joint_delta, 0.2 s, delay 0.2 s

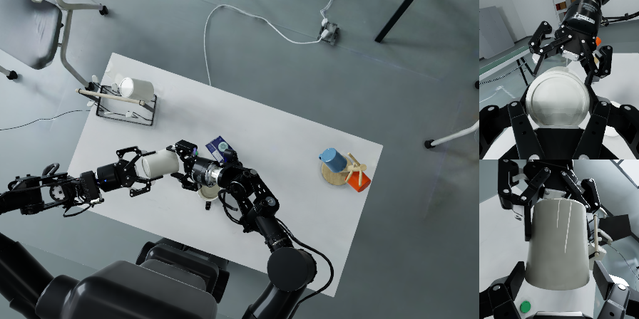R joints 91 -12 -14 64 56 24 -31, 384 106 262, -2 88 -48, 79 31 52, 86. L joints -87 62 43 -109 121 44 9, 363 132 279, 57 -81 -15, -81 -52 -25, 72. Camera 397 -110 1208, 6 2 -100, 32 -95 0

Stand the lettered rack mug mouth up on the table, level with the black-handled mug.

R498521487488504502516474 L500500500499501500501484
